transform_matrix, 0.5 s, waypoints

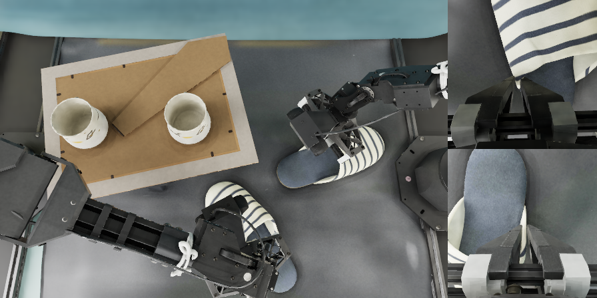R 85 -184 34, -15 24 -96, 85 52 0, 5. L -165 -34 35, 5 3 -100, 48 -88 0, 4. Camera -128 -2 681, 29 2 -96, 1 -100 -1
right matrix: -0.501 0.853 -0.148 0.085 0.818 0.522 0.243 -0.184 0.284 0.001 -0.959 0.034; gripper: 0.005
left matrix: 0.877 0.477 0.053 -0.165 0.476 -0.879 0.027 -0.034 0.060 0.002 -0.998 0.035; gripper: 0.004

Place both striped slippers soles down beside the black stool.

right matrix: -0.505 0.849 -0.158 0.080 0.822 0.529 0.213 -0.190 0.264 -0.022 -0.964 0.026; gripper: 0.000
left matrix: 0.876 0.478 0.062 -0.162 0.476 -0.878 0.053 -0.031 0.079 -0.017 -0.997 0.022; gripper: 0.000
